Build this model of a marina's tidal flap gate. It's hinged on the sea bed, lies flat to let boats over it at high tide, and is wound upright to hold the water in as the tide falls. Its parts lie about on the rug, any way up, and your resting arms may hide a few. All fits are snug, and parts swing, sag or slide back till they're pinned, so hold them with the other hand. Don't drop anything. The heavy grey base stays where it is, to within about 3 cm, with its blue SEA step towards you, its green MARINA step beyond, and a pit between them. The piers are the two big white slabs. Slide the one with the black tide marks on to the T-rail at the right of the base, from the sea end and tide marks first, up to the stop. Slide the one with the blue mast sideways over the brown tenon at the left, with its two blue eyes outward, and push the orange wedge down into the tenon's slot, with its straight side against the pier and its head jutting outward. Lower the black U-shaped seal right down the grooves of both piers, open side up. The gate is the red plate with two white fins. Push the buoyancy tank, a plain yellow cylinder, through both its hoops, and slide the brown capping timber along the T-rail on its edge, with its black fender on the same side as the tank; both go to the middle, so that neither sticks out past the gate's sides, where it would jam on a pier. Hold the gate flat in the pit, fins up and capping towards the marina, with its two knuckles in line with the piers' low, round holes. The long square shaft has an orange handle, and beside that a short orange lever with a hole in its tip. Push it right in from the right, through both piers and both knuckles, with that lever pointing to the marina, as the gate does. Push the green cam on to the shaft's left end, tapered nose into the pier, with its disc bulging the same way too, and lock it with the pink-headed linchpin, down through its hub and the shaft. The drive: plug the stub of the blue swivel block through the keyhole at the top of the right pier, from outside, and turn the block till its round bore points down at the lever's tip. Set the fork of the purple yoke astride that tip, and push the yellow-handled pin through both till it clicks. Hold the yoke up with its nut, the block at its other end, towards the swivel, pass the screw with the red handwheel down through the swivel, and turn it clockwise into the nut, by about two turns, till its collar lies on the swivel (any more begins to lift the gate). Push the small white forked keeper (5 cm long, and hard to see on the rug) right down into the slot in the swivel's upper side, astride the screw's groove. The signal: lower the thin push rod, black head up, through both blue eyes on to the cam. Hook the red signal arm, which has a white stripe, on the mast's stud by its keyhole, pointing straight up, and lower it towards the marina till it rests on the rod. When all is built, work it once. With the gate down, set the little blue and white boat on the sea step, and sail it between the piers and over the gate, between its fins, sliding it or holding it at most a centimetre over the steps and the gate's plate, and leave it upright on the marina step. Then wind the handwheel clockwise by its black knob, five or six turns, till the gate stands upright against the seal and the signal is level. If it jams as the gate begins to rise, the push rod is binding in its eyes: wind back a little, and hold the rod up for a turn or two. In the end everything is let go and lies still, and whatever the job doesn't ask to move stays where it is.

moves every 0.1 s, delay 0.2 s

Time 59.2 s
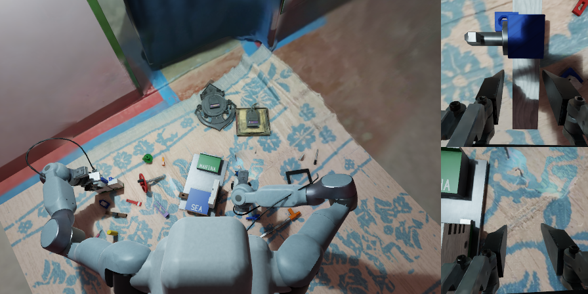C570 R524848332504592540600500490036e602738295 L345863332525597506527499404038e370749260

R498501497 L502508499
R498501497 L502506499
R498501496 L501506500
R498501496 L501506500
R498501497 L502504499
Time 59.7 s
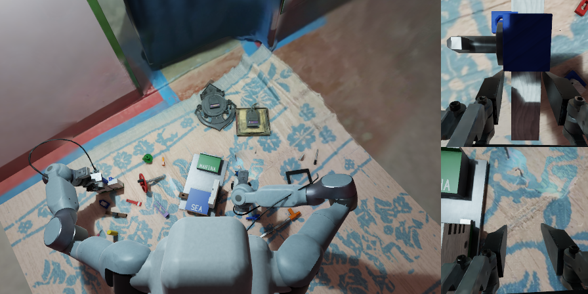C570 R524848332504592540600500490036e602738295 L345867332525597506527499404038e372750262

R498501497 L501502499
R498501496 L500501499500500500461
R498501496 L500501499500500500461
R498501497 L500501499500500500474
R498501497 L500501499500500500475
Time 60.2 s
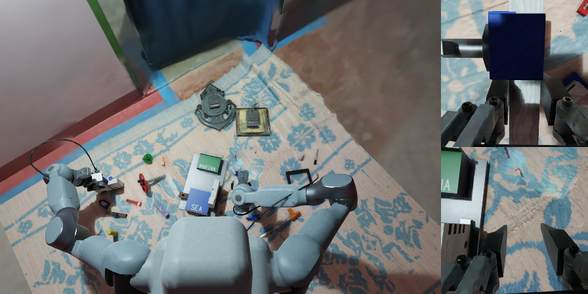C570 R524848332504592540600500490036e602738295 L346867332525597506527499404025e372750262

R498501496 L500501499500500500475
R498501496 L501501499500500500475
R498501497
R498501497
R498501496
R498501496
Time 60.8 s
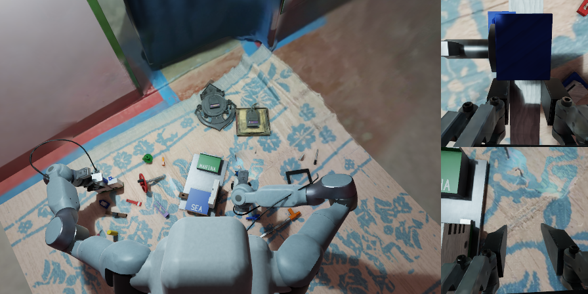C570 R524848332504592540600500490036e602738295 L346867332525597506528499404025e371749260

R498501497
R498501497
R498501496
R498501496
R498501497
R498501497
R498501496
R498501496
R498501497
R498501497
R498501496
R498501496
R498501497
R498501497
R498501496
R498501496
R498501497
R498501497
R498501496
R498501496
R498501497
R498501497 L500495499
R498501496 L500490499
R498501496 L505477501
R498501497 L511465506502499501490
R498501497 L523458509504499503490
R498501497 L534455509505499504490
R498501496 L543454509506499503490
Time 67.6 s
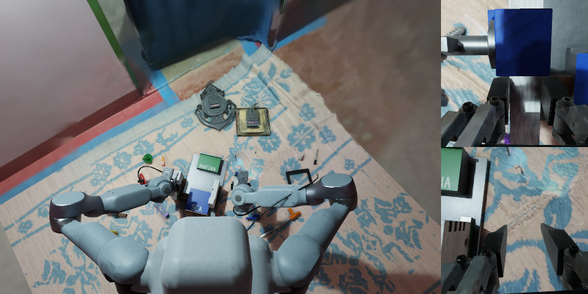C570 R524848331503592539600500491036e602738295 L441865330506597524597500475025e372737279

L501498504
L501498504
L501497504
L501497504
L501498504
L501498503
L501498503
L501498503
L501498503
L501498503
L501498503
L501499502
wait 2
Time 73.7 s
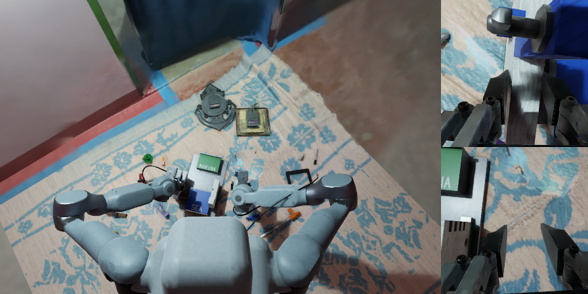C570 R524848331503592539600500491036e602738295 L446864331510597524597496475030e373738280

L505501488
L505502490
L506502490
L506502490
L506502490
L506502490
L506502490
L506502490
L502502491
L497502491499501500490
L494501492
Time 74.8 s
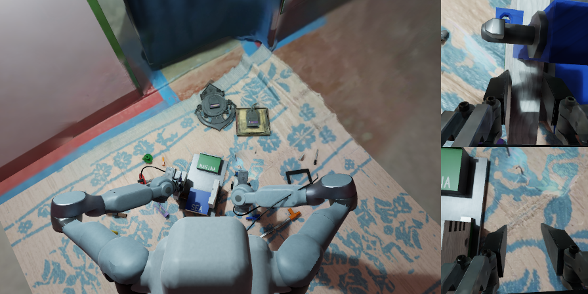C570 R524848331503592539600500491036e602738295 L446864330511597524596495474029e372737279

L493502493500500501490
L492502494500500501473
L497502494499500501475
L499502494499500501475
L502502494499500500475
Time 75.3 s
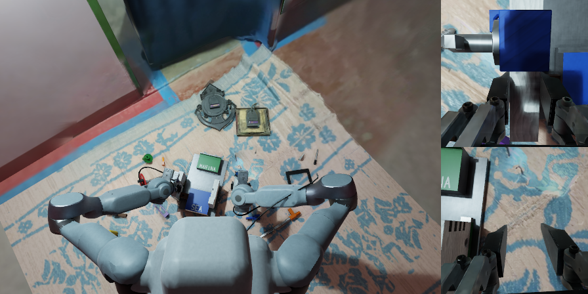C570 R524848331503592539600500491036e602738295 L443864329510596525597496474025e371736278

L504502493
L505502493
L507502493
L509502492
L511502491
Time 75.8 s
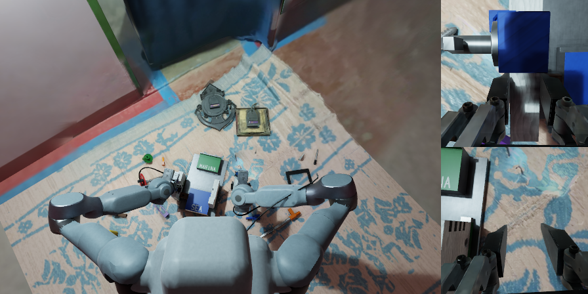C570 R524848331503592539600500491036e602738295 L443864329509596525597498475025e371737278

L512502491
L513502490
L515502490498501498490
L516502489498501498490
L519502488498502497490
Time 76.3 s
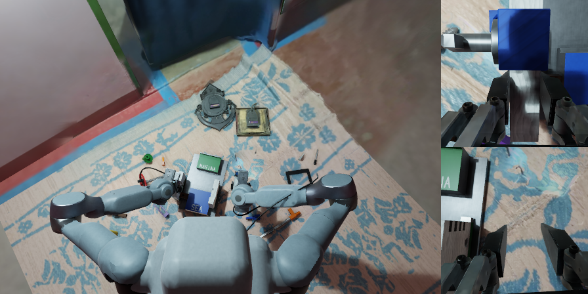C570 R524848331503592539600500491036e602738295 L443864329507596525597500476025e372738279

L523502487498502497490
L526502486498502497490
L528502485497502496490
L528502483497501496490
L530502482497502495490
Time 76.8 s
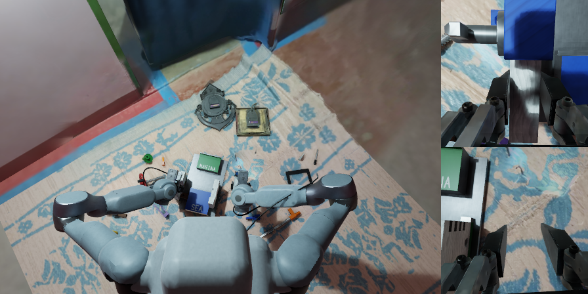C570 R524848331503592539600500491036e602738295 L445863329504596527597502476026e374739280

L500500500500500500490
L500500500
L504500498
L503501498
L501500497498500497490
L499500497496500494490
L503500496496501495490
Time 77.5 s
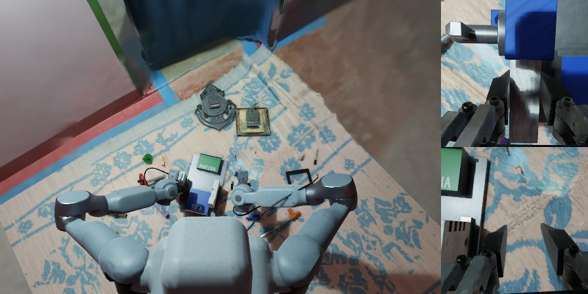C570 R524848331503592539600500491036e602738295 L445863329504596526597502477026e374739280

L508499496498501497490
L511499495
L514499494498501497490
L511499495499501498490
L508500496499501499490
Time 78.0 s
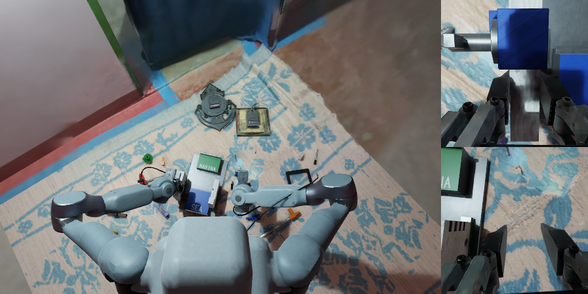C570 R524848331503592539600500491036e602738295 L445863329508597524597498477025e373738280

L508500496
L509500496500500499490
L512500495
L516500494
L519500493
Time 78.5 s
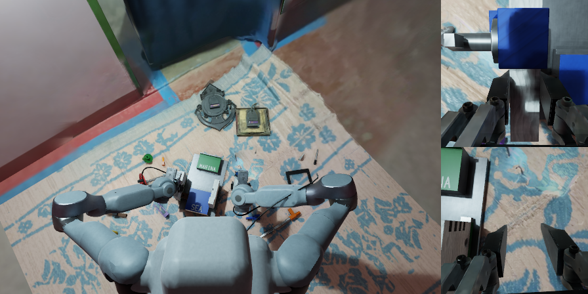C570 R524848331503592539600500491036e602738295 L445863329506597524597500477025e374739280

L522500493499501498490
L525500492498501497490
L527500491498502496490
L529500490499502495490
L500500500500500500490
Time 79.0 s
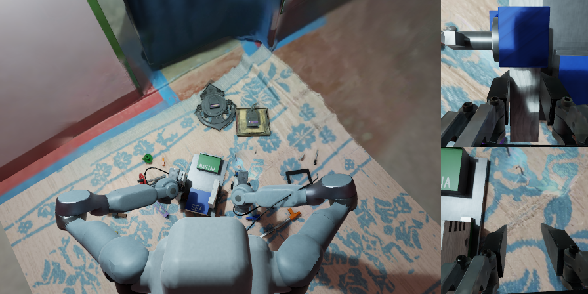C570 R524848331503592539600500491036e602738295 L446863329503597525598503478025e375740281

hold
L503500499
L504500499
L504500499
L501500499500501497490
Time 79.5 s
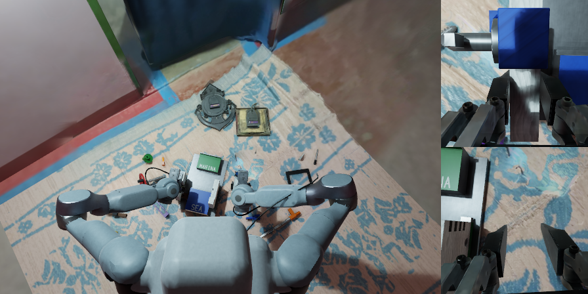C570 R524848331503592539600500491036e602738295 L445863329503597525598503478025e374739281

L499500499500503494490
L504499498500503495490
L509499496500501497490
L513499495499501497490
L516499494499502497490
L513499496499501498490
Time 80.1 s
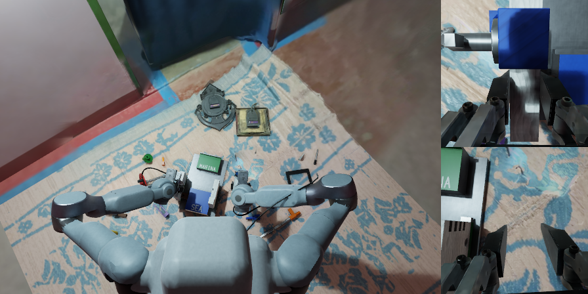C570 R524848331503592539600500491036e602738295 L445863329507596525597499477025e373738280

L510500497500501499490
L514500496
L518500495
L521500494
L524500494499501497490
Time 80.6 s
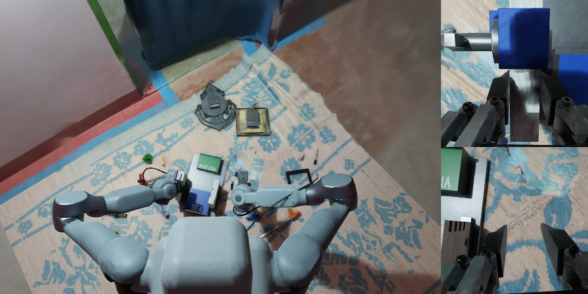C570 R524848331503592539600500491036e602738295 L445863329505597526597501477025e374739280

L526500493499501497490
L528500492499501496490
L530499491499502495490
L500500500500500500490
hold
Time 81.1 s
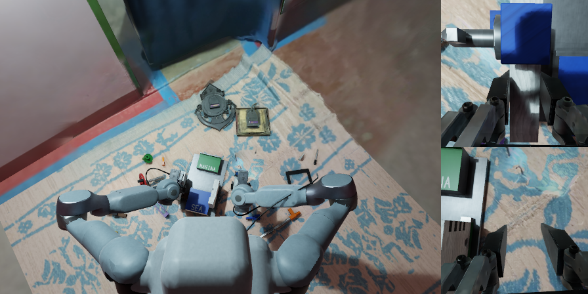C570 R524848331503592539600500491036e602738295 L446863329502596526597504478025e375740281

L504500499
L504500499
L504500499
L502500499
L501500499499501498490
L499500500499502496490
L497499500499502495490
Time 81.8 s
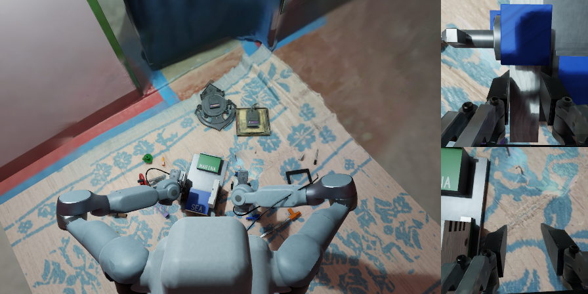C570 R524848331503592539600500491036e602738295 L446863329504597526597502477025e374740281

L497499500499501497490
L497499500
hold
hold
hold
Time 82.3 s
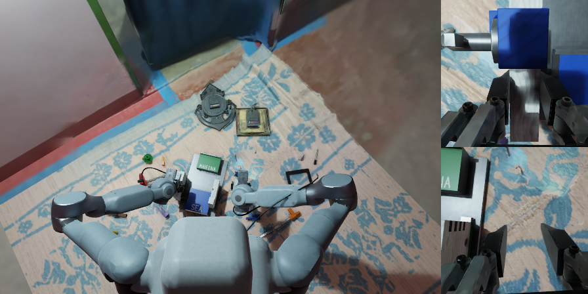C570 R524848331503592539600500491036e602738295 L445863329508597525597498476025e373738279

hold
L500499500
L501498500
L502499499
L502499500
L504499499
L505499499
L507499498
L508499498
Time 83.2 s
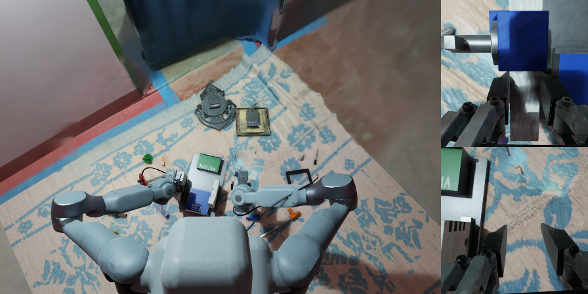C570 R524848331503592539600500491036e602738295 L445863329507597525597499476025e373738280

L511499497
L514499496
L517499496
L517499496
L517499496
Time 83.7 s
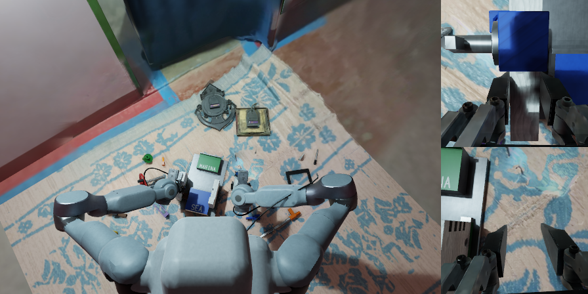C570 R524848331503592539600500491036e602738295 L448863328506597525597500476025e374739281

L515499496
L514499496
L513499497
L511499497
L510499498
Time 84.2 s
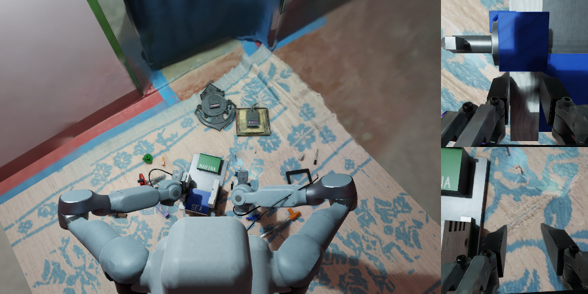C570 R524848331503592539600500491036e602738295 L452863327506597525597500476025e376741282

L509499498
L511499497
L510499497
L509499498
L507499498
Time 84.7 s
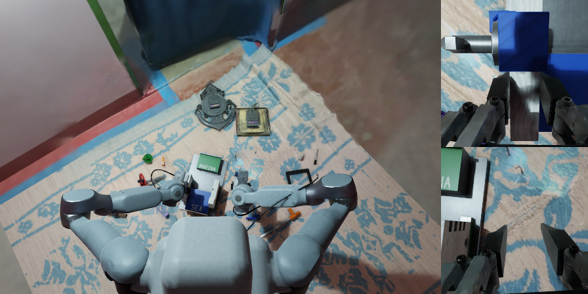C570 R524848331503592539600500491036e602738295 L454863327506597525597500476025e377742283

L507499498
L506499498
L506499499
L506499499
L506499498
L506499499
L506499499
L506499498
L506499498
L506499498499501499490
L508499498
L509499498
L509499498
L508499498
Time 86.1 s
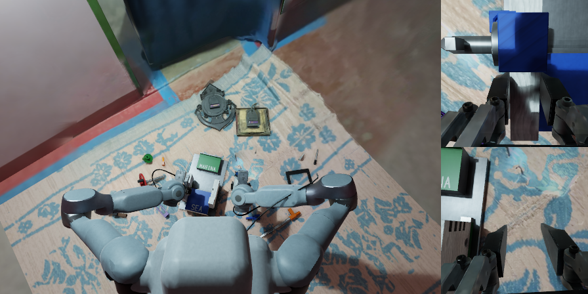C570 R524848331503592539600500491036e602738295 L454863326506597525597500476025e378742283

L508499498
L508499498
L508499498
L508499498
L507499498
L507499498
L508499498500500498514
L508499498500500498512
L507499498499500498510
L503501498
L502501498
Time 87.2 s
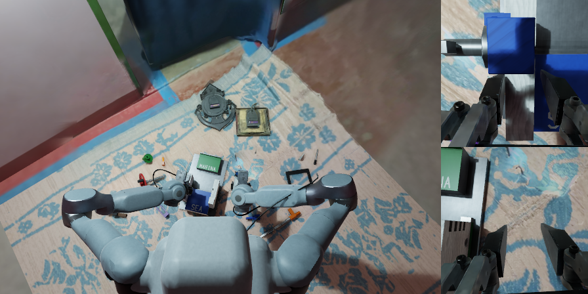C570 R524848331503592539600500491036e602738295 L456862326507597524597499476037e378742283

L502501498
L502501498
L502496497
L501492496
L500481493
L500473491
L498467493501500499500
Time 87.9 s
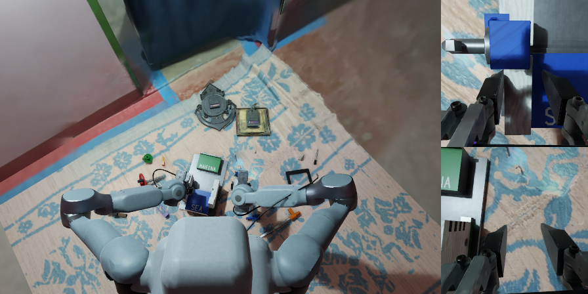C570 R524848331503592539600500491036e602738295 L456859325507597524597498476037e376740282

L495466495503499498500
L484465503506497496500e475481472
L479464509508495492500e471476462
L473466515510493490500
L471467517512492490500
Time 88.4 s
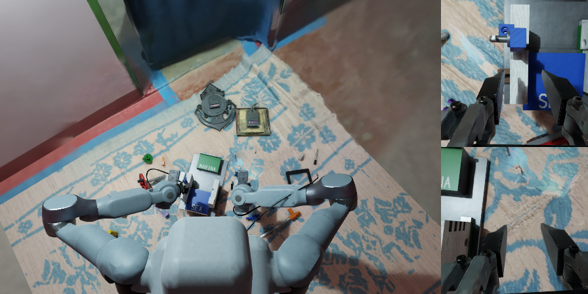C570 R524848331503592539600500491036e602738295 L450838327515593535598491481037e366730271

L470478519513491493500
L471489519513490496500
L482499509506494498500
L480506510507494500500
L473507520512490500500
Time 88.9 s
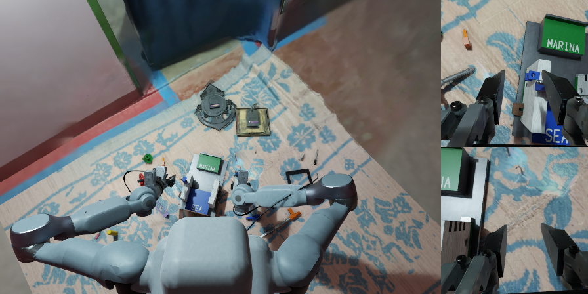C570 R524848331503592539600500491036e602738295 L440829336519582554598483490037e358721258

L478510509507493501500
L480514509507494501500
L477515518511491501500
L476529513509491503500
L481537509507493504500e512532506
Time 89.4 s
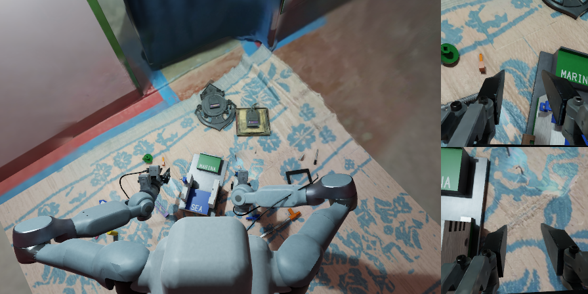C570 R524848331503592539600500491036e602738295 L430832347510567573599483502037e360727258

L485533504504496504500e510527503
L485534503503496504500
L487536506504496505500
L488541504503496505500
L488528500501497504500
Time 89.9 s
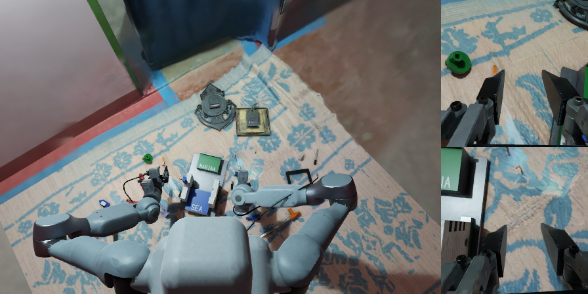C570 R524848331503592539600500491036e602738295 L427846352503561580599487507037e365738262

L488527501501498505500
L490533504503497505500
L489541502504497505500e521535494
L488528499502498504500e513524489
L486524499501497504500
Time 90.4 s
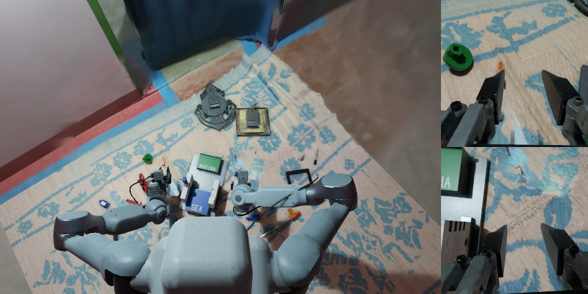C570 R524848331503592539600500491036e602738295 L426860355497555583599492509037e373750265

L490522504502497503500
L492525501502498503500
L490521500502498504500e513518490
L491517499501498503500e511516488
L492514498
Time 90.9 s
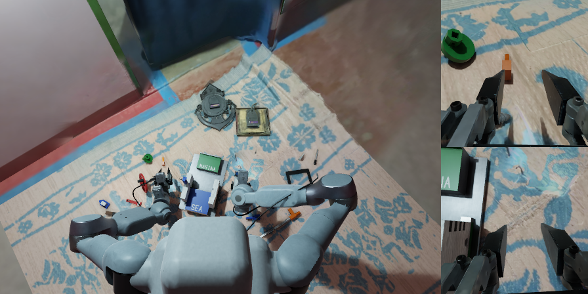C570 R524848331503592539600500491036e602738295 L424870356491552585599496512037e380760263

L492511499500499502500
L493510499
L495511498501499502500e507510490
L494510498e508511488
L493512497
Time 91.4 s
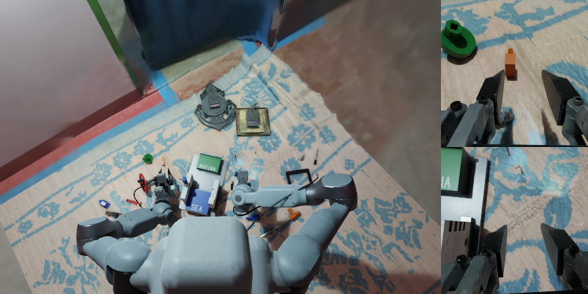C570 R524848331503592539600500491036e602738295 L423875357489550586599497514037e384765260

L492509498500499502500
L494505498
L496503497
L495503497
L495503497
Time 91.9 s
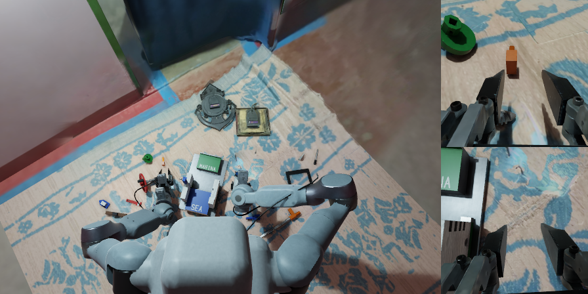C570 R524848331503592539600500491036e602738295 L423877357489550586599497515037e387768259

L495503497
L496503497
L496503497
L497502497
L498501498
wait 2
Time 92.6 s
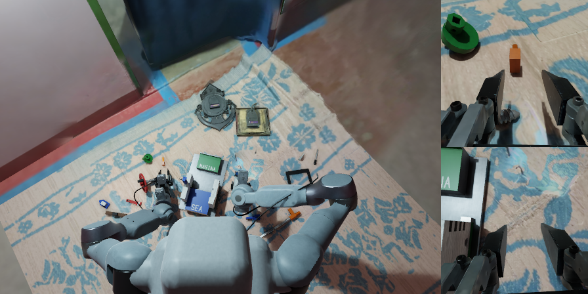C570 R524848331503592539600500491036e602738295 L422877357488550586599498515037e387768259

hold
L497503504500500501489
L495507509500500501490
L494510515500500500493
L492510517
L492507514e509509496
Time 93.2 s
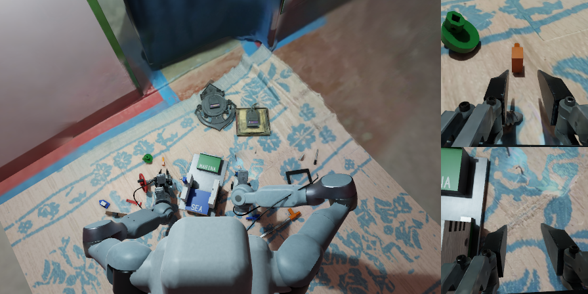C570 R524848331503592539600500491036e602738295 L421880359488550586599498515028e388769259

L494505512e509509494
L495507508
L497505507
L498504507
L498503508
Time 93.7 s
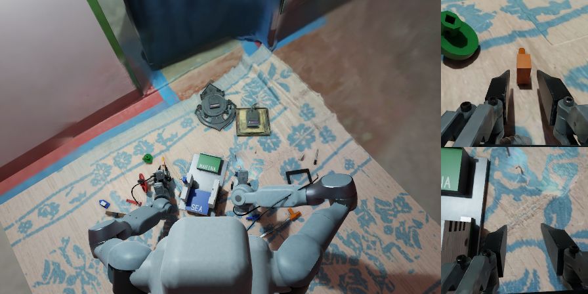C570 R524848331503592539600500491036e602738295 L418883364488550586599499515027e392772259

L498503508
L499502506e507505497
L499502506e507506496
L499504504
L498503503
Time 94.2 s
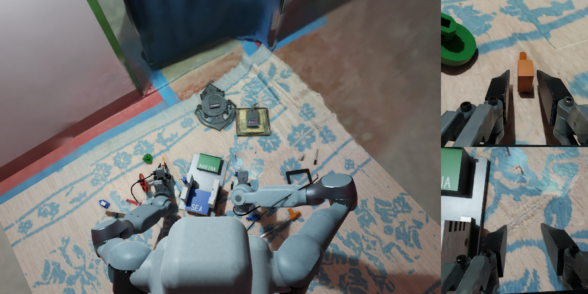C570 R524848331503592539600500491036e602738295 L418884368488550586599499515027e395774259

hold
L500499502501500501472
L501499501501500500472
L501500501500500500484
L500500500500500500487
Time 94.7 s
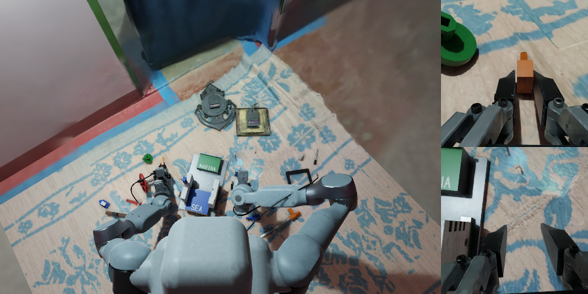C570 R524848331503592539600500491036e602738295 L417885368487549586599499515014e396774259

L500500500500500500487
L500500501500500500487
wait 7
L501495500
L501489500
L502483499498499498490
L505480497496499496490
L508482496493497491490
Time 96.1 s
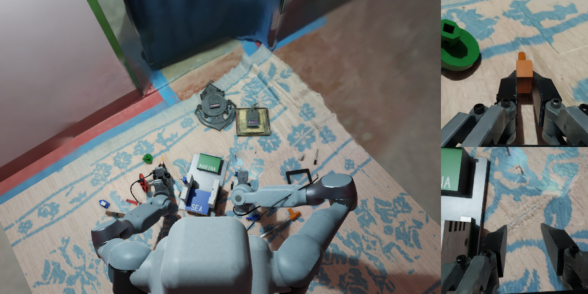C570 R524848331503592539600500491036e602738295 L416882368486551585599500516014e393772259

L509487495490495488490
L511489495489495487490
L511491495489495486490e488491492
L510490495489495486490e489493492
L508492494488494486490
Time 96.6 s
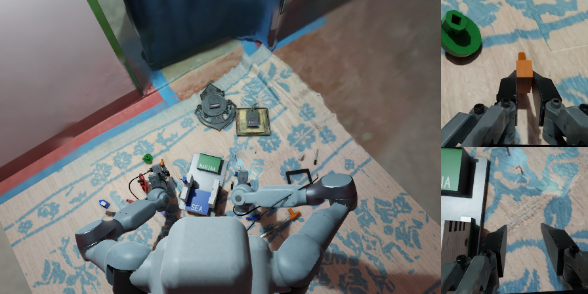C570 R524848331503592539600500491036e602738295 L419877365492568573595484526014e384766257

L508492494488494487490
L507491496489494487490
L507491495489494487490
L506491494488494487490
L507492491488494488490
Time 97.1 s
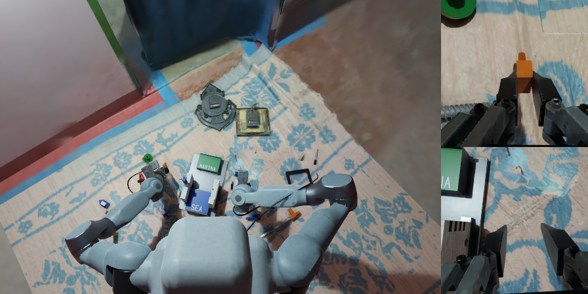C570 R524848331503592539600500491036e602738295 L424875359505585552584468544014e379762255

L506492489488493489490
L509493485487493489490
L509493485487493490490
L509493486487493490490
L508494485486493489490
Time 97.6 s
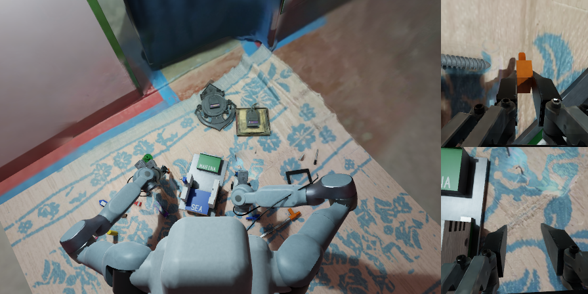C570 R524848331503592539600500491036e602738295 L428872352517593534571464561014e378760256

L506495485486493489490
L506495485487493490490e504505499
L507496484487493490490e505506500
L508496483486493489490
L505497482486492491490
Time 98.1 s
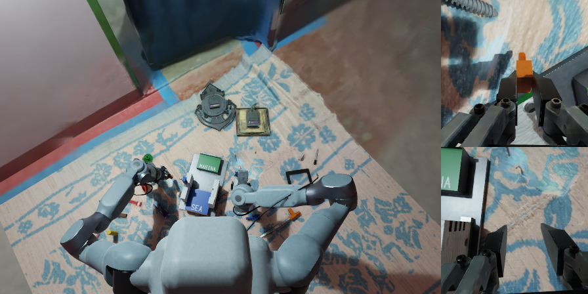C570 R524848331503592539600500491036e602738295 L434869343535593513555469578014e379761257

L506495484486492491490
L511493479486491493490
L511491477487489496490e510515484
L509493484493494498490e513518482
L511494487495494499490
